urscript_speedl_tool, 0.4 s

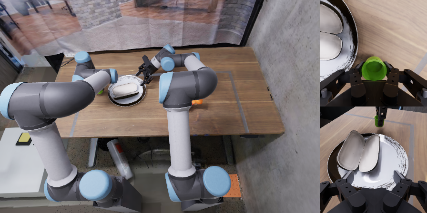R -164 982 804, -72 63 -29, -37 0 93, 84. L -424 988 731, 0 100 -1, -90 0 -45, 42. Camera 1042, -2 86 52, 100 2 0

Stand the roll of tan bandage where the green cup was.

speedl(in_tool([0.000, 0.000, 0.000, 0.00, 0.00, 0.00]), a=5) # right
rq_move(1) # right
speedl(in_tool([0.044, 0.042, 0.011, 0.01, 0.29, 0.00]), a=5) # left
rq_move(249) # left
